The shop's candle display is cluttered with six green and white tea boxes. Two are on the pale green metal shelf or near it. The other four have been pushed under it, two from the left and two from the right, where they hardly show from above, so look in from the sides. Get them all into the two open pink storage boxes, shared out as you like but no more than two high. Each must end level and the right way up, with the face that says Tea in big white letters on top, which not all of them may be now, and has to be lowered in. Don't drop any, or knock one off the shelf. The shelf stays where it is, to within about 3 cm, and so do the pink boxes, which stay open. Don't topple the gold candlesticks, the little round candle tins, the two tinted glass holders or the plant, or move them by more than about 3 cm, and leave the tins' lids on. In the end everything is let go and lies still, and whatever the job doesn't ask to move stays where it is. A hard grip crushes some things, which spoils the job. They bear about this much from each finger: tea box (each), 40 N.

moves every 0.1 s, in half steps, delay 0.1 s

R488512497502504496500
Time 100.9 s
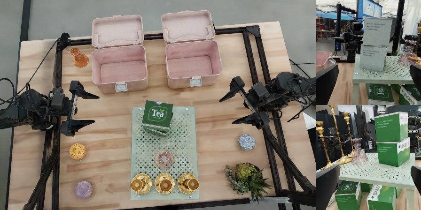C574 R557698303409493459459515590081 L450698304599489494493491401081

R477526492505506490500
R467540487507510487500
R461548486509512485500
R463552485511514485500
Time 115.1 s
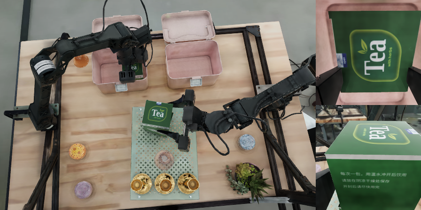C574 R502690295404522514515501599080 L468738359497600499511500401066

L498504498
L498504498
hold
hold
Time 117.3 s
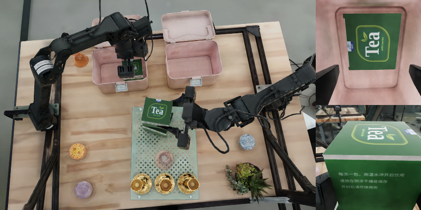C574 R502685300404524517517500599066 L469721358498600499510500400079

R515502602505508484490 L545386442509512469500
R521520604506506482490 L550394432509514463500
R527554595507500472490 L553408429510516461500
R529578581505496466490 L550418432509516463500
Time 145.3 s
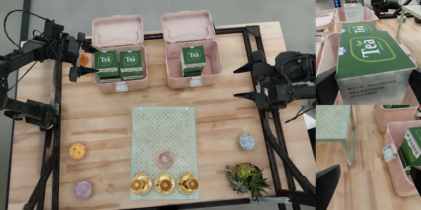C574 R565698327418557504505500600080 L445717356595529491491498400070

L500516502
L500506500
hold
hold
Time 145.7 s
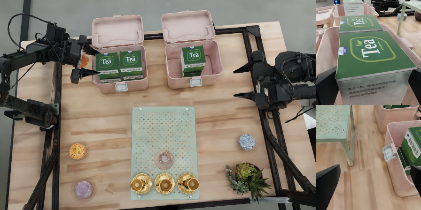C574 R565698327418557504505500600080 L445720356595529491491498400070

hold
hold
hold
L498500500500498500514
L498500500500498500511
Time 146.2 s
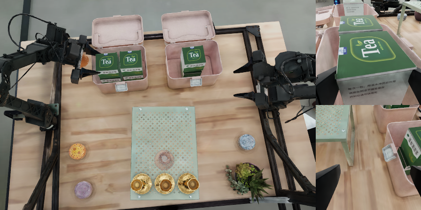C574 R565698327418557504505500600080 L445720356595529491491498400070

L494492501500500500509
L488484503
L486478503
L486476503
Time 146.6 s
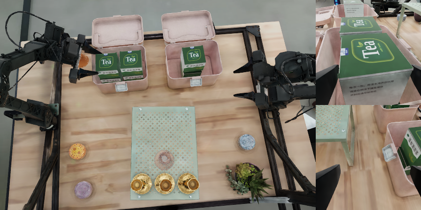C574 R565698327418557504505500600080 L444719356595529491491498400079

L486472503
L484470501
L485452489501498506500
L484438474501496512500
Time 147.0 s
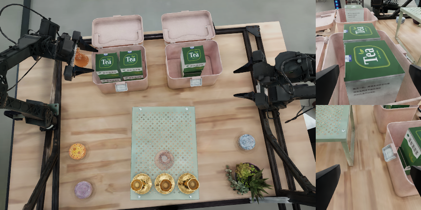C574 R565698327418557504505500600080 L441713356595529491491498400079

L497438447500490520500
L509448424499484528500
L520462413497480530500
L522476412498478526500
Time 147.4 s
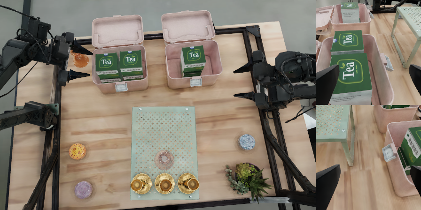C574 R565698327418557504505500600080 L441701345590544498499497400079

L519486421500478520500
L517490429499480514500
L511496441499482510500
L507502444497484508500
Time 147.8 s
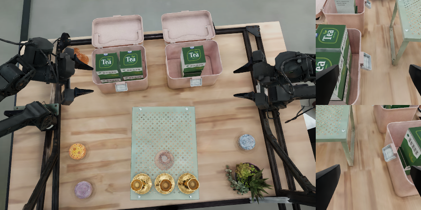C574 R565698327418557504505500600080 L445699329582557509512498401079

L502502456500486504500
L501502462500486502500
L501502470498490502500
L500500476498492500500
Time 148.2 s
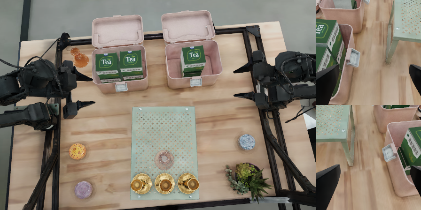C574 R565698327418557504505500600080 L446699320579560516521500402079

L499498488
L500498496
L500500502
hold
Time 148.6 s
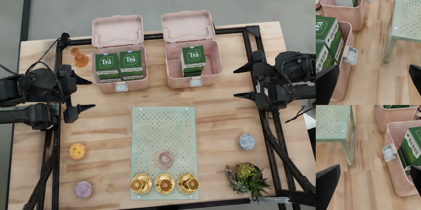C574 R565698327418557504505500600080 L445699318578560518523500403079

hold
hold
hold
hold
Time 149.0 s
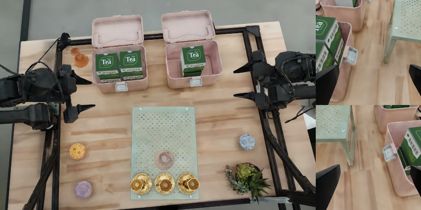C574 R565698327418557504505500600080 L445699318578560518523500403079

hold
hold
hold
hold
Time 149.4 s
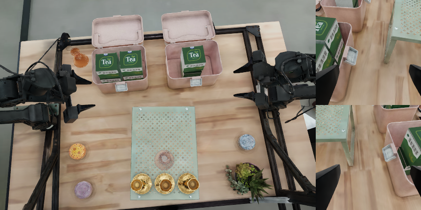C574 R565698327418557504505500600080 L445699318578560519523500403079

hold
hold
hold
hold
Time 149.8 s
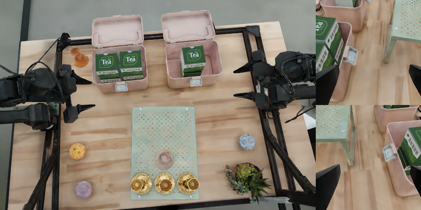C574 R565698327418557504505500600080 L445699318578560519523500403079

done
